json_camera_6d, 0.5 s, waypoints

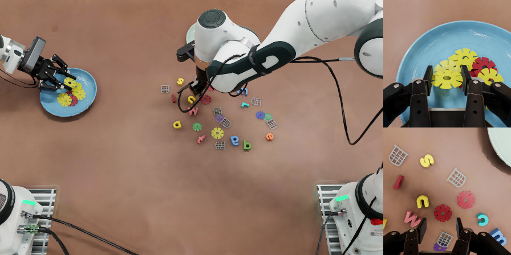R 50 -127 1185, -1 41 91, 80 -54 25, 53. L -432 -159 1229, 77 40 50, -20 89 -41, 42. Camera 1083, 0 -42 -91
{"right": {"position": [0.050, -0.127, 1.185], "rotation": [-0.597, -0.732, 0.328, 0.802, -0.541, 0.252], "gripper": 0.053}, "left": {"position": [-0.432, -0.159, 1.229], "rotation": [0.608, -0.215, -0.764, -0.200, 0.890, -0.410], "gripper": 0.042}}

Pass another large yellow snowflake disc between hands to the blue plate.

{"right": {"position": [0.052, -0.126, 1.182], "rotation": [-0.595, -0.734, 0.329, 0.804, -0.540, 0.250], "gripper": 0.053}, "left": {"position": [-0.432, -0.156, 1.227], "rotation": [0.608, -0.216, -0.764, -0.203, 0.888, -0.413], "gripper": 0.002}}
